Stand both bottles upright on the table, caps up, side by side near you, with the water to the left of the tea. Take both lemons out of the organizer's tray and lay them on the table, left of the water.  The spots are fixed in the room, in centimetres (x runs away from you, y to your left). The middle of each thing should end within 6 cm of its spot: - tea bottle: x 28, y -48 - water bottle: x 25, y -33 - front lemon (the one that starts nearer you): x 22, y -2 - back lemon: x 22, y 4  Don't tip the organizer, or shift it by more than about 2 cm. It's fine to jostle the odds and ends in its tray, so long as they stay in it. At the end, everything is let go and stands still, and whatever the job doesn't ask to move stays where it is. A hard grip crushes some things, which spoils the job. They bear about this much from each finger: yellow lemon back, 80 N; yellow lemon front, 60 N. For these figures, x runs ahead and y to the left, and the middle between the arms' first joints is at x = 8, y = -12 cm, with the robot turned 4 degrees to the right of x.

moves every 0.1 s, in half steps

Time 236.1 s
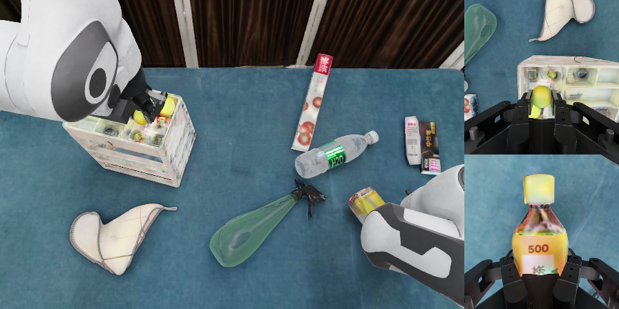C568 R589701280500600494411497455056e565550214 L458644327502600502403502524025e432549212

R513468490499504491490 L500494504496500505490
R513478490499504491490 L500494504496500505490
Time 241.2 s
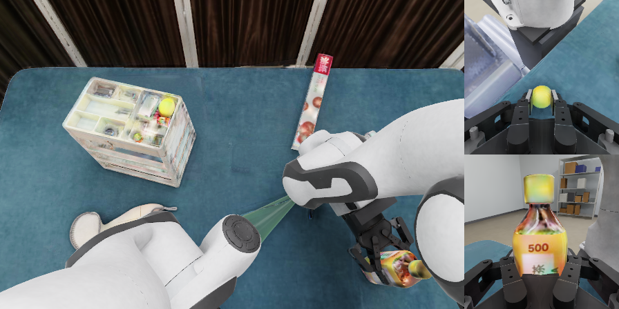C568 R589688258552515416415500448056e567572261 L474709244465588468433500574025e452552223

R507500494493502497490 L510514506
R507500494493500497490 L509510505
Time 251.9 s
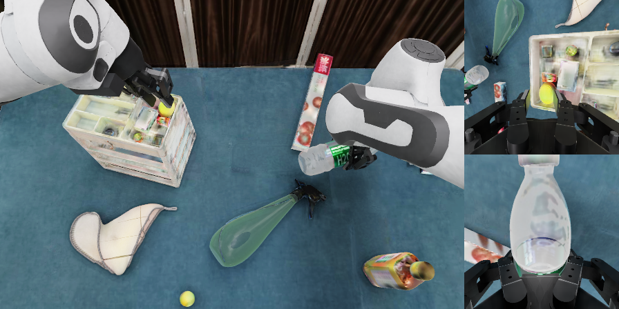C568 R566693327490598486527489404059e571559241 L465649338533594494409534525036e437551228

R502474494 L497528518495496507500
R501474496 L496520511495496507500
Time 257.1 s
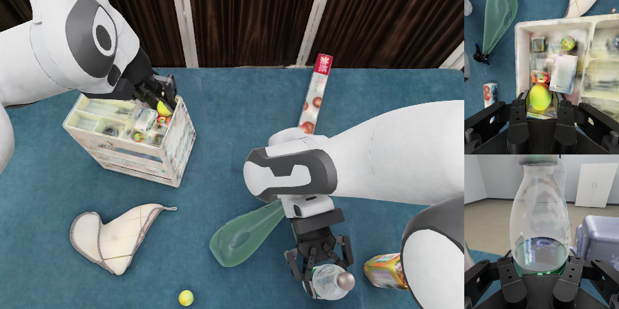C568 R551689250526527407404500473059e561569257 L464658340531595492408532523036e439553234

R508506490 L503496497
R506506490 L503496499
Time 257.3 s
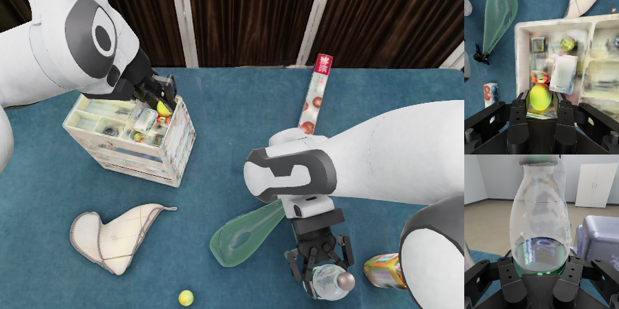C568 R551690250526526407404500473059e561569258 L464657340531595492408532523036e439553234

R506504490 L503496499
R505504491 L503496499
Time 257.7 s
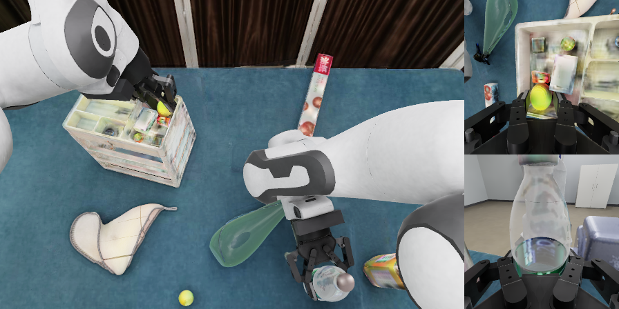C568 R551690249526526407404500473059e561569258 L464657340531595492408532523036e439553233

R504502495
R505502498
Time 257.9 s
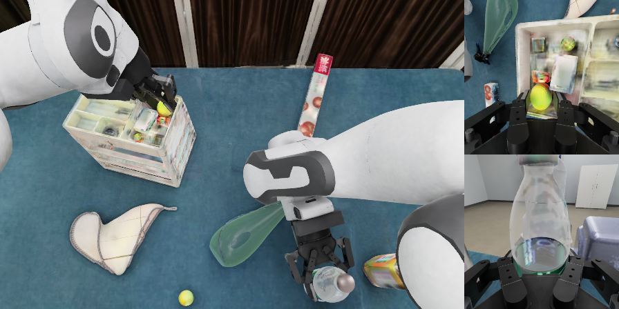C568 R551690249527525407404500473059e561569258 L464657340531595492408532523036e439553233

R504502500
hold
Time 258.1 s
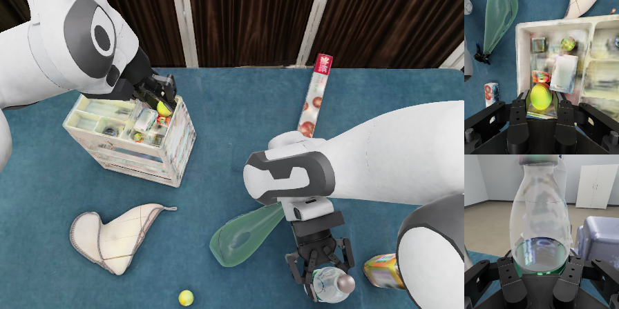C568 R551690248527525407404500472059e561569258 L464657340531595493408532523036e439553233

hold
hold
R502500501502498501526 L501500498499500502465
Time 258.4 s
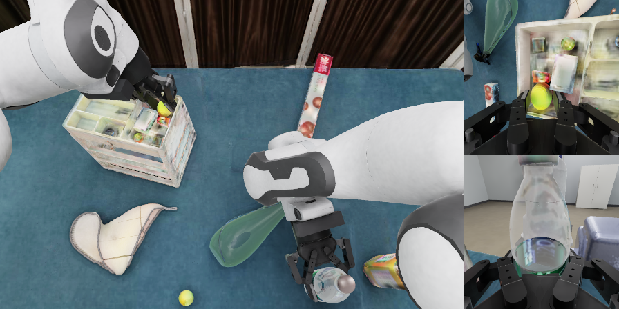C568 R551690248527525407404500472059e561569258 L464657340531595493408532523034e439553233

R502500501502498501526 L503500499499500502465
R502500501502498501526 L501500498499500502468
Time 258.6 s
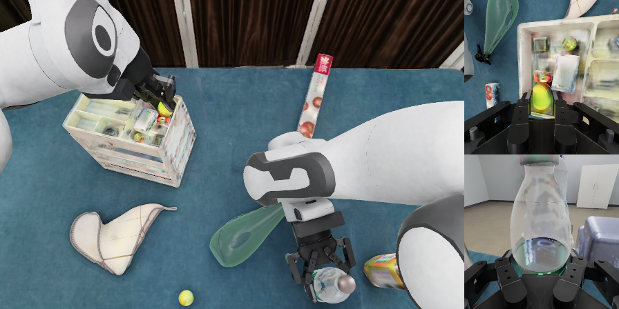C568 R552690248528525407404501472070e561569258 L465657340531595492408532524025e439553233

R499500502502500501519 L498502499499500502475
R493492519501500503511 L496502500499498502475
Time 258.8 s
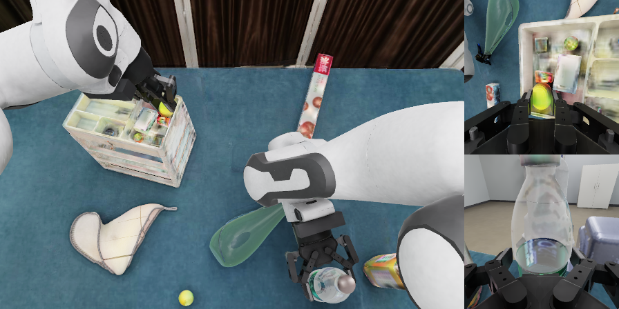C568 R552690248528525407404501471083e561569258 L465657340531595492408532524025e439553233

R487484534 L496502500499498502475
R479468560 L493482497
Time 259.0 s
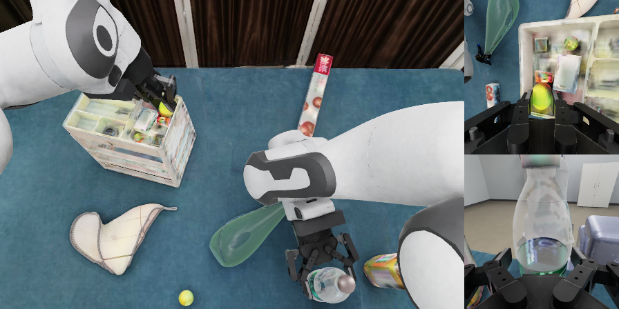C568 R552689250528527408404501471085e560569257 L465657340531595492408532524025e439553233

R471454585 L491464496
R464444598 L486436492
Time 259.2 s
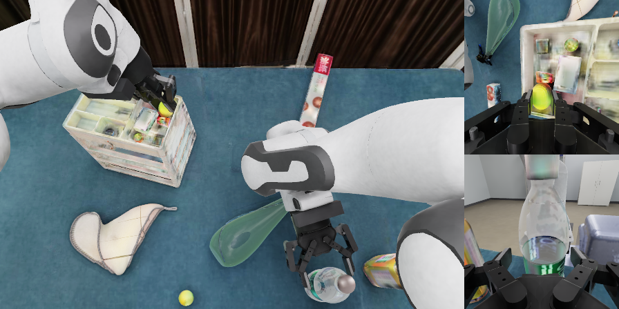C568 R551687255528528408404502471085e560569257 L465655339532595492409533524025e439552232

R461442601 L484412492
R464452583492502503500 L482412495
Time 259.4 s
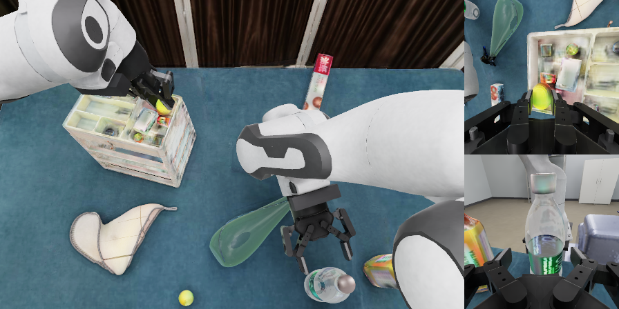C568 R549682262529529409405503470085e559569257 L465649338532594492409533524025e438552229

R468464567492504503500 L481422499
R473482541490504505500 L484450502
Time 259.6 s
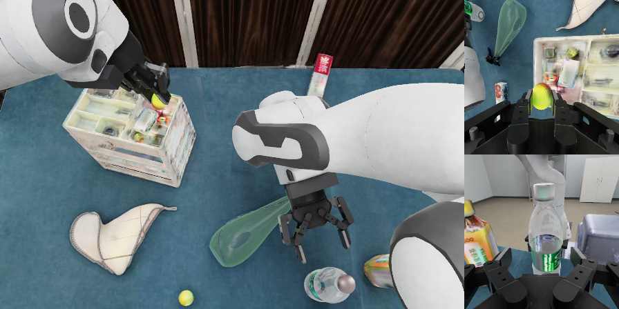C568 R548679267530530410405503470085e559569257 L464643337532594492409533524025e436551226

R479494522488506504500 L487476506
R483500511488506504500 L488494508
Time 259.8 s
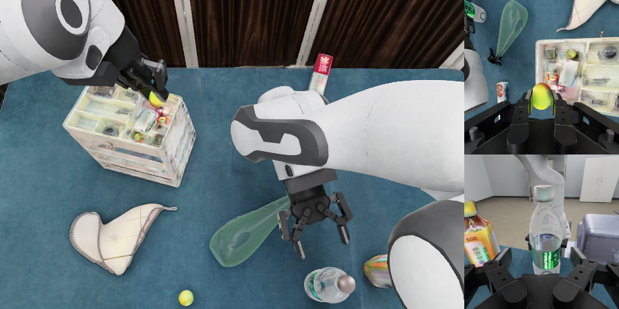C568 R547679268530530410405503470085e558569258 L464641337532594493409533524025e436551225

R484502507488506504500 L490500509
R484500507488506504500 L489500511
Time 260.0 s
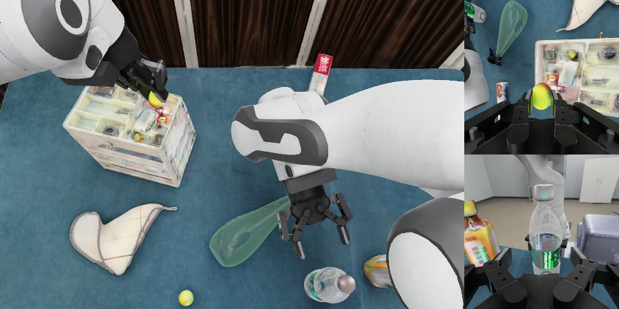C568 R547679268530529409405503470085e559570258 L464641337532595493409533524025e436551225

R484498509488506504500 L491500512
R484500507490504505500 L494500510
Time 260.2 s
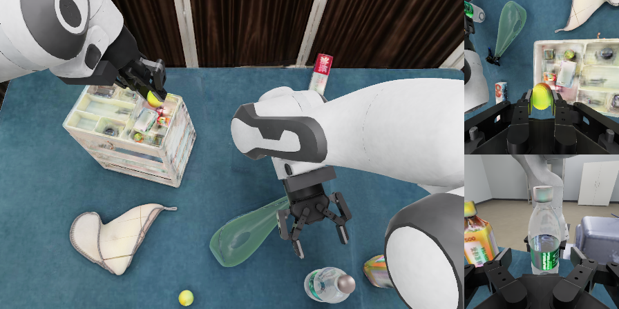C568 R547679268529527408404502471085e559571260 L463641337531595493408532523025e436551225

R487500506494504504500 L498500510
R492500503 L500502506
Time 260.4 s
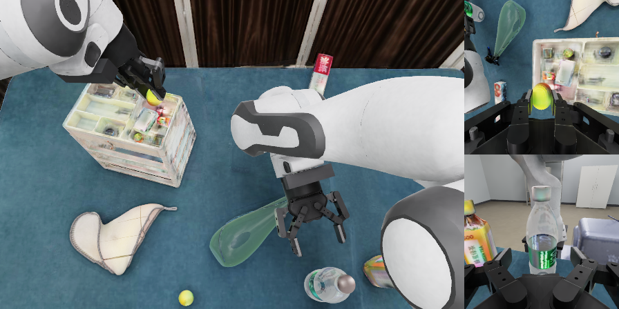C568 R546679269527526407404500472085e559572261 L463641338531595492408532523025e436551226

L500502504
hold
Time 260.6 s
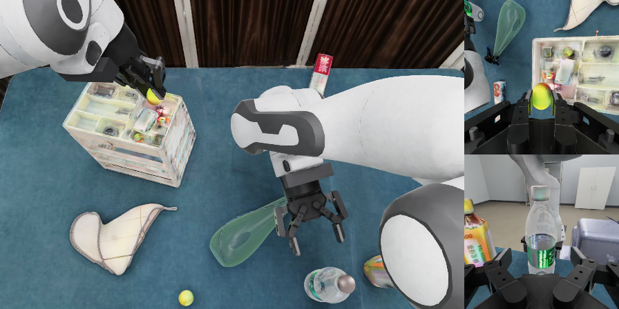C568 R545679269527525407404500472085e559573262 L463641338530595492408531523025e436551227

R501496498
hold
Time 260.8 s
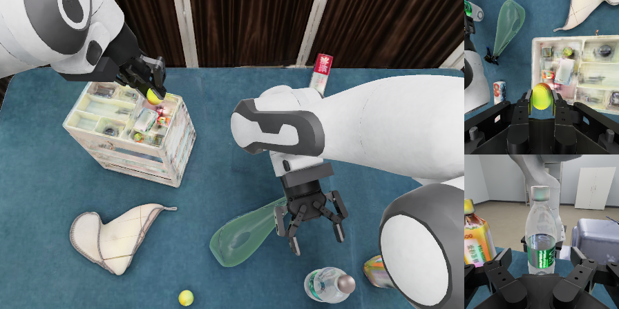C568 R545679269527526407404500472085e559573261 L463642338530595492408531523025e436551227

R501498496
R501498496
R503498497
R503498497
R503498497
R503498497
R501498496
R501500496
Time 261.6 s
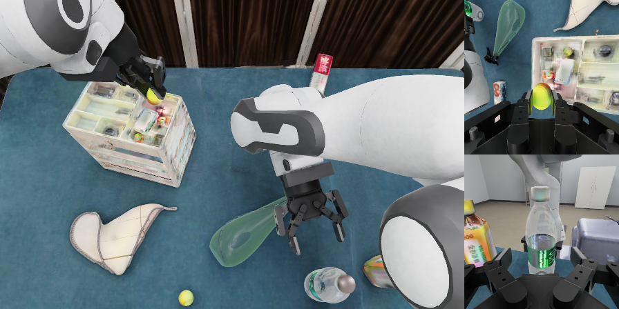C568 R545679269527526407404500472085e559572261 L463642338530595492408531523025e436551227

R502500494
R501502496
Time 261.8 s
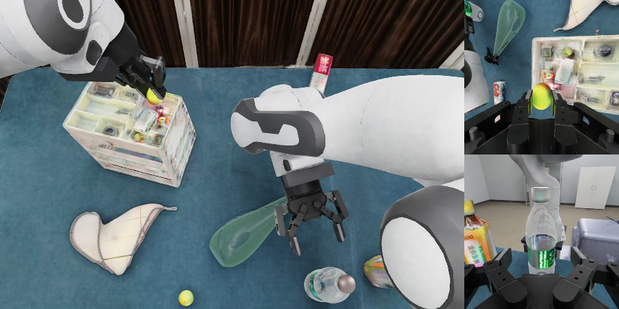C568 R545679269527526407404500472085e559572261 L463642338530595492408531523025e436551227

hold
hold
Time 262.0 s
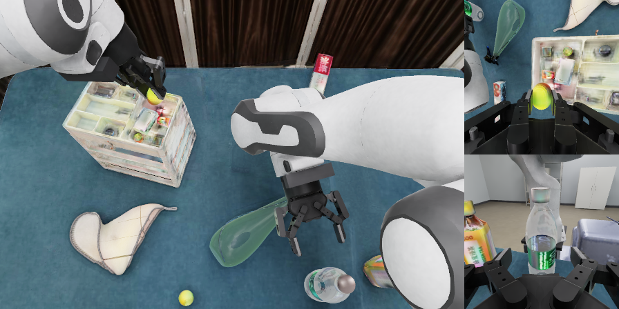C568 R545679269527526407404500472085e559572261 L463642338530595492408531523025e436551227

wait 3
L501498475497502501490
L500500451494504504490
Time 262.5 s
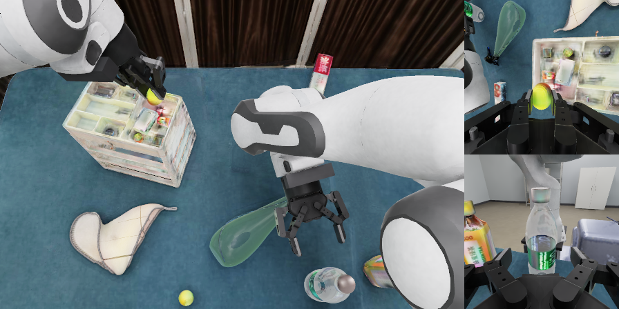C568 R546679269527525407404500472085e559572261 L463641337530595491408531523025e436551226

L499500409492508510490
L501502374490510515490
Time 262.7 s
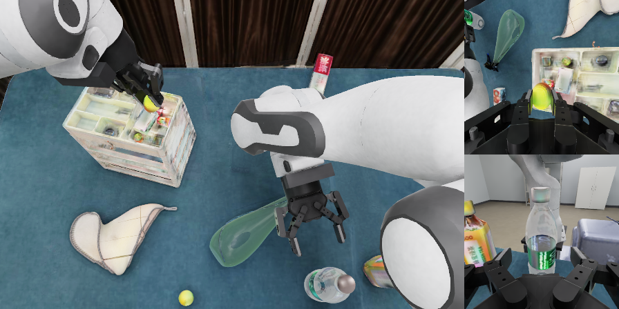C568 R545679269527526407404500472085e559572261 L462641332527595488408530525025e435550223

L507500342486512518490
L508500323486512518490
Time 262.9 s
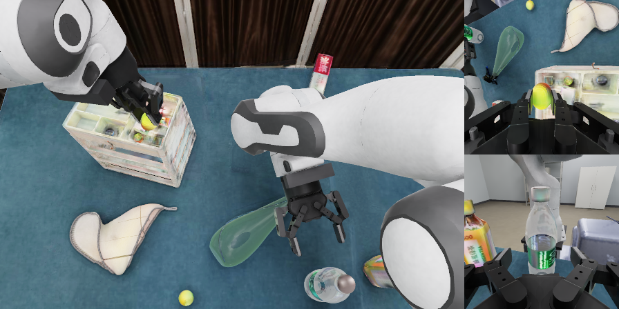C568 R545679269527526407404500472085e559572261 L462641321522596482407526527025e433550217

L507510316486514520490
L503522315487514523490
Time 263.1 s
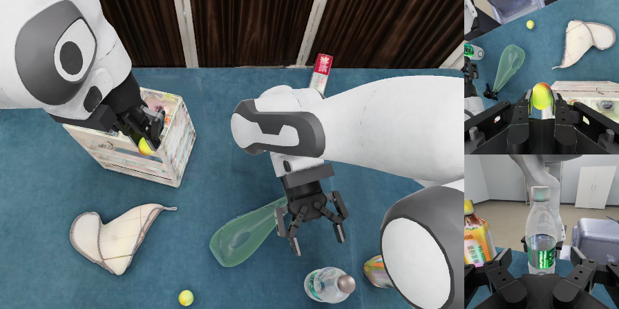C568 R545679269527526407404500472085e559572261 L462641308516596477407523529025e431549209

L502548323486514525490
L501570331484516524490
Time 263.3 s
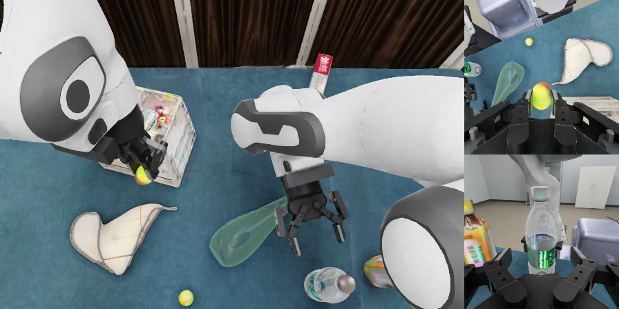C568 R545679269527526407404500472085e559572261 L462642299511596473407520531025e429550203

L502600346484516526490
L500620361484518526490
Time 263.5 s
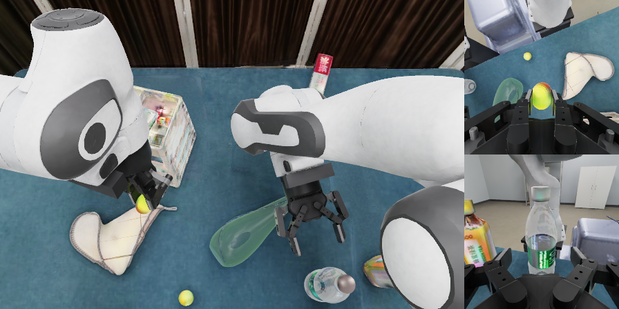C568 R545679269527526407404500472085e559572261 L462648287504594468408516535025e428550198

L499634375483518528490
L500642389484518526490
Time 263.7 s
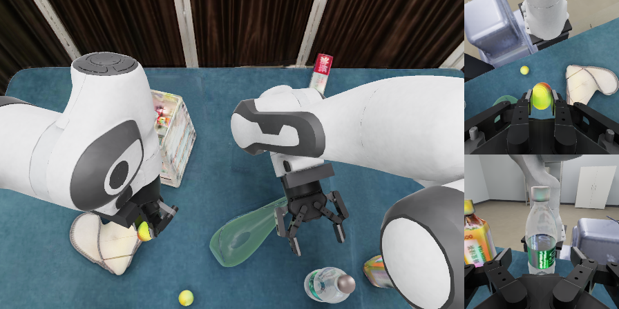C568 R545679269527526407404500472085e559572261 L462659274494592460409511539025e428550197

L501646397485518527490
L501648404485518527490
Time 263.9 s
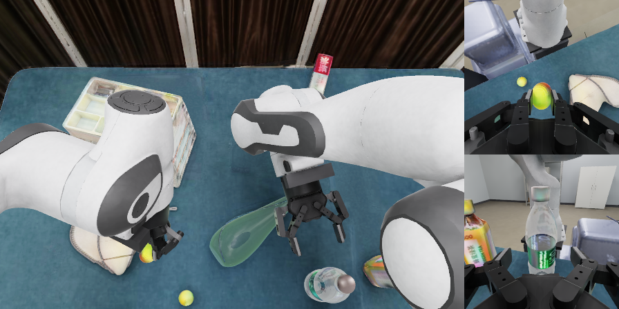C568 R545679269527526407404500472085e559572261 L461669266486589456410507543025e429550199

L499648414487516523490
L497646419488514521490
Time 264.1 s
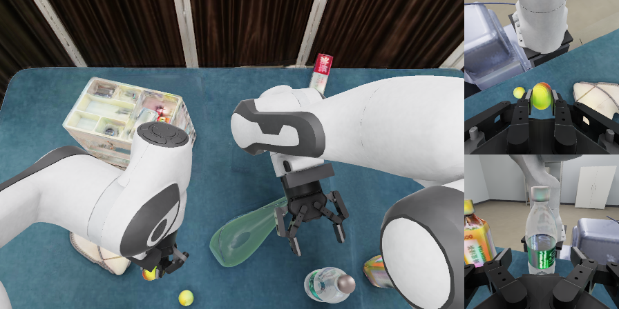C568 R545679269527526407404500472085e559572261 L461677260481587454411505546025e431549202

L491638434492512516490
L487632444493508512490
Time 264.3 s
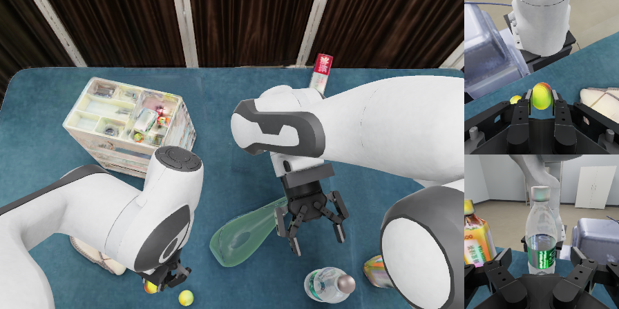C568 R545679269527526407404500472085e559572261 L460689253475584452413502549025e436549210

L485622456497506507490
L484614464
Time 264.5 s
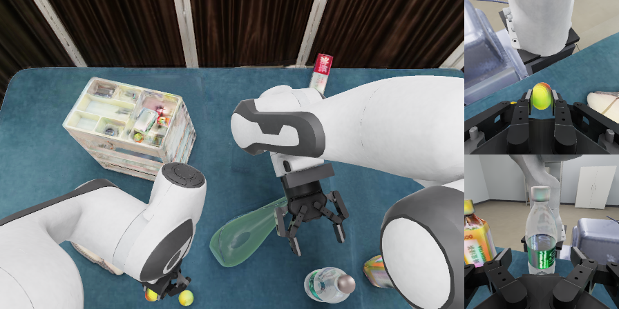C568 R545679269527526407404500472085e559572261 L459697249473583451413501549025e440550216

L489594474
L493576484
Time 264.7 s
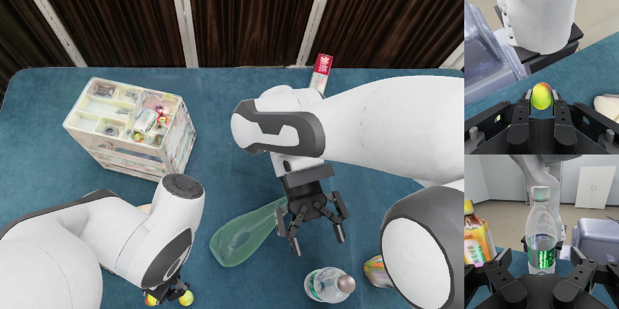C568 R545679269527526407404500472085e559572261 L458703247473582450413501550025e443550222

L500558494
L503546499
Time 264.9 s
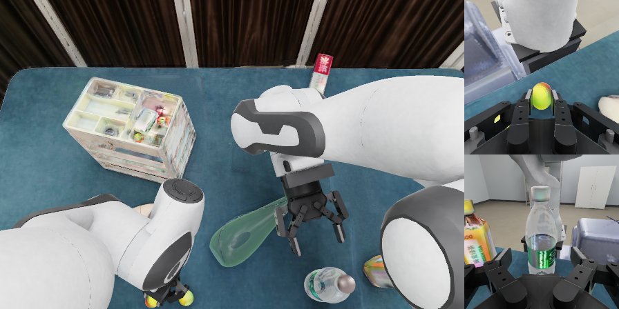C568 R545679269527526407404500472085e559572261 L457706246473582450413501550025e445551225

L504532501
L506524502
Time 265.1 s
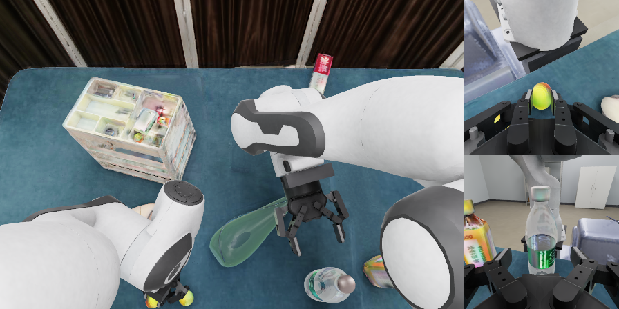C568 R545679269527526407404500472085e559572261 L457708246473582450413501550025e446552227

L507516505
L507514505
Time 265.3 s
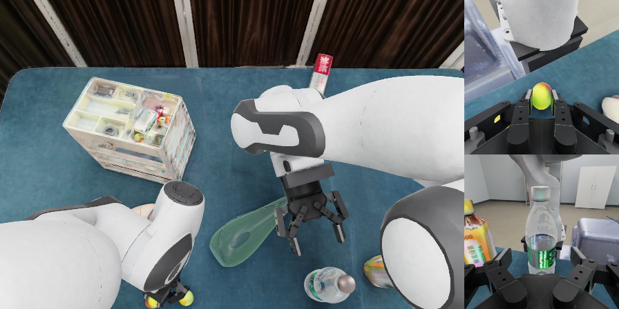C568 R545679269527526407404500472085e559572261 L457708246473582450413501550025e446552228

L507512505
L507512505
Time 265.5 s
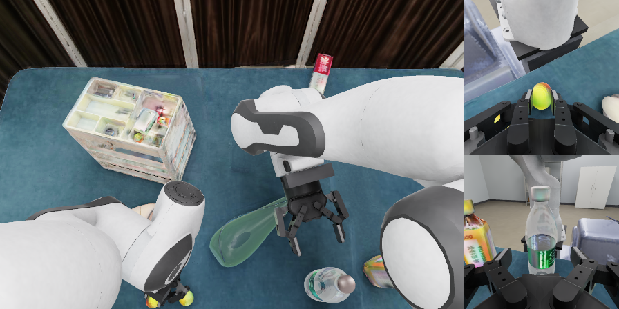C568 R545679269527526407404500472085e559572261 L457709246473583451413501550025e447552228

L505512504504500501519
L504508501502500501519
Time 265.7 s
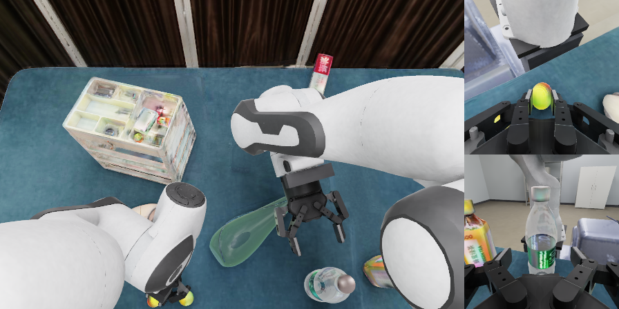C568 R545679269527526407404500472085e559572261 L458709247472583452413500550029e447552228

L502506501500500500519
L500502500500500500511
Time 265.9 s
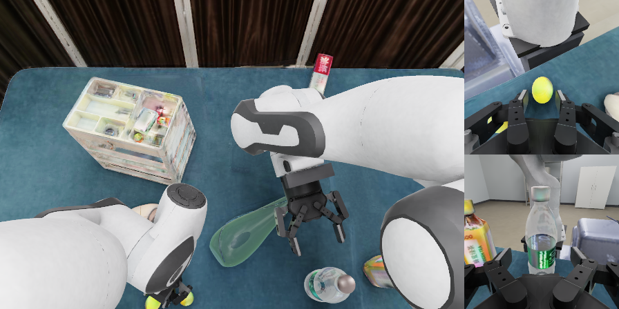C568 R545679269527526407404500472085e559572261 L458710246472583452414500550043e448552229

hold
hold
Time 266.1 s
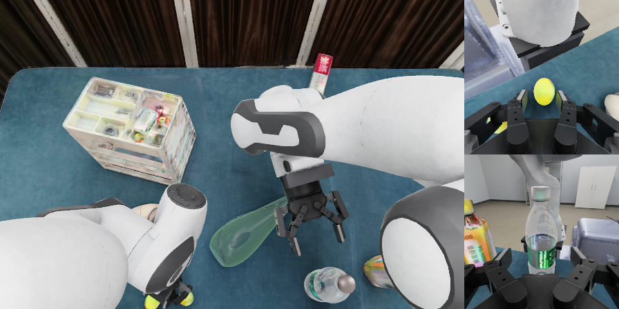C568 R545679269527526407404500472085e559572261 L458710246472583452413500550044e448553229

L503476508
L508452514
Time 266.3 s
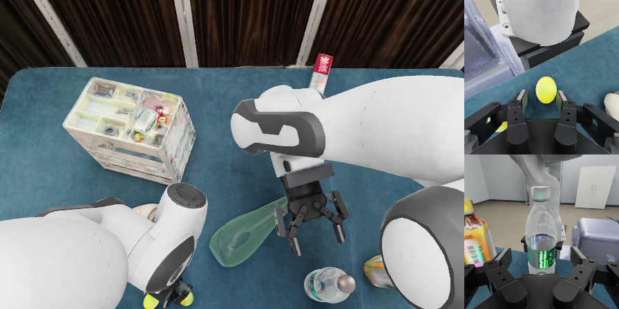C568 R545679269527526407404500472085e559572261 L458710247472583452413500550044e447552229

L515410527
L522372538
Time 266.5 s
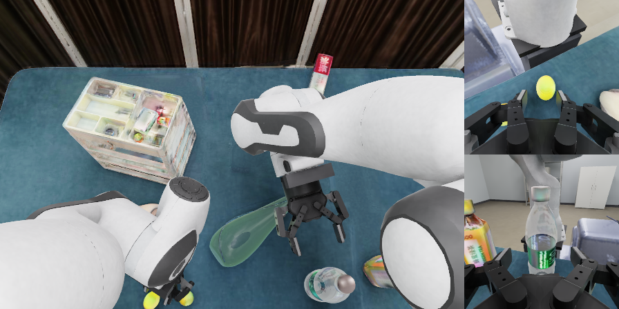C568 R545679269527526407404500472085e559572261 L459705249472582451413500550044e446552226

L535362561
L544368575
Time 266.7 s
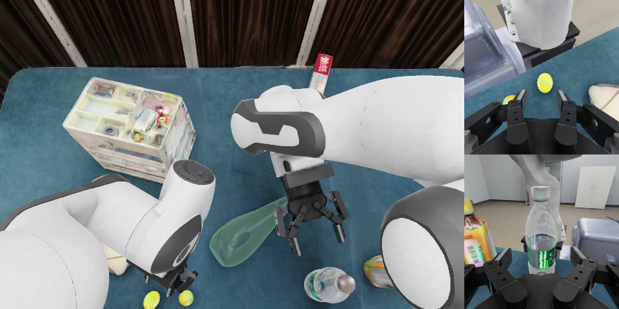C568 R545679269527526407404500472085e559572261 L461698253472582451413500550044e443550221

L541400567
L532432555
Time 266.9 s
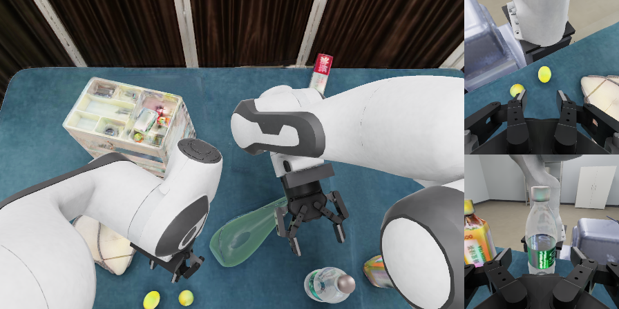C568 R545679269527526407404500472085e559572261 L466688261473584453413500550044e441550217

L517464528
L505482508495500502500
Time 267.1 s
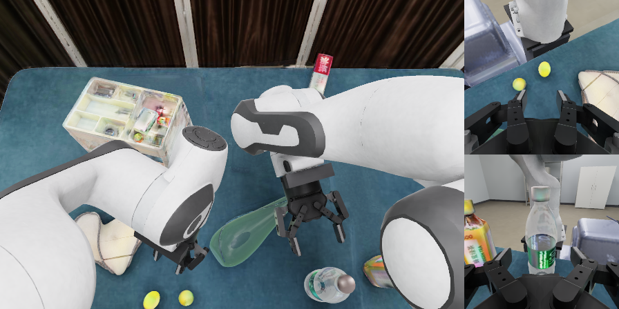C568 R545679269527526407404500472085e559572261 L468686264473585454413500550044e441550217

L497492497494500504500
L495494492494500504500
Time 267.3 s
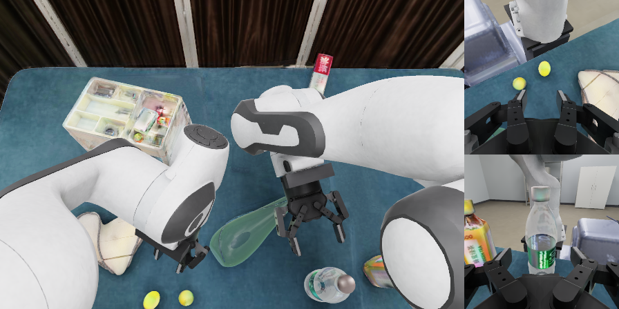C568 R545679269527526407404500472085e559572261 L468686264473584454413500550044e441550218

L495494492495500502500
L496492494
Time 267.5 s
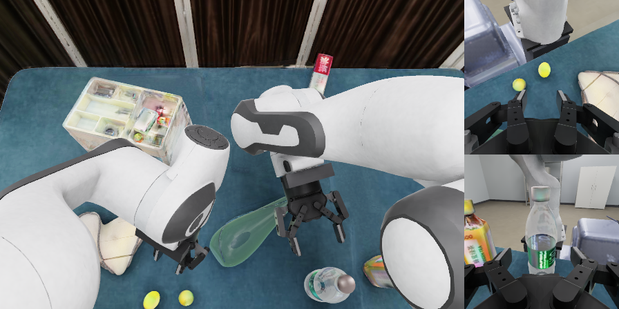C568 R545679269527526407404500472085e559572261 L468686263472584453413500550044e441550218

L497492497
L499494497
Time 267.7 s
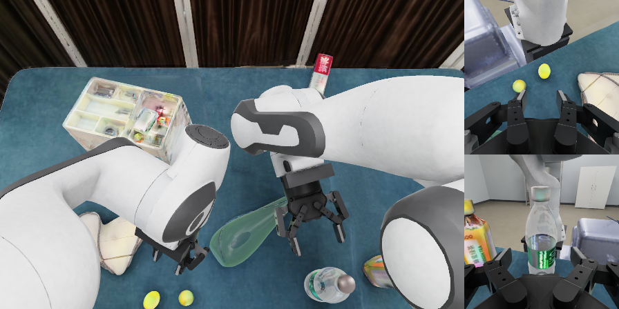C568 R545679269527526407404500472085e559572261 L467685263472583452413500550044e441550218

L498496499
hold
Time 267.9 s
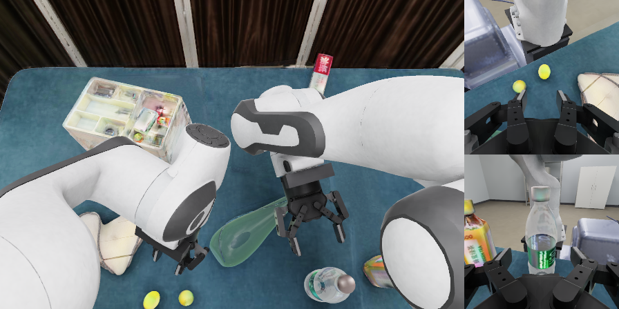C568 R545679269527526407404500472085e559572261 L467685263472583452413500550044e441550218

hold
hold
